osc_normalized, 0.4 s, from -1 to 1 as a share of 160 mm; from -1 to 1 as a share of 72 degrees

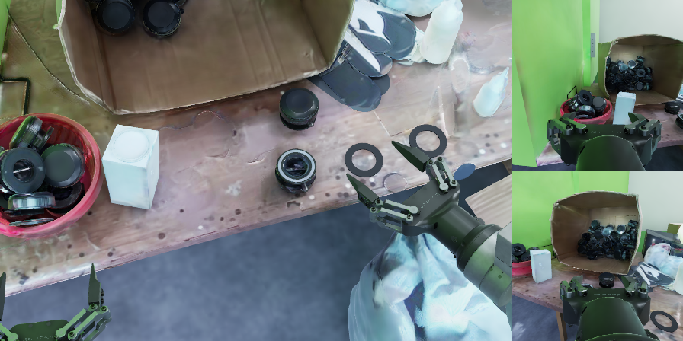R 485 -212 129, 88 42 -22, 42 -91 -2, 79. L 425 215 154, 96 -12 -24, -12 -99 1, 103. Camera 99 39 953, 44 -11 -89, -23 -97 0

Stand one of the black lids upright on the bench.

[0.300, -0.026, -0.175, -0.001, -0.005, 0.160, -0.52, 0.000, 0.000, 0.000, 0.000, 0.000, 0.000, -1.00]
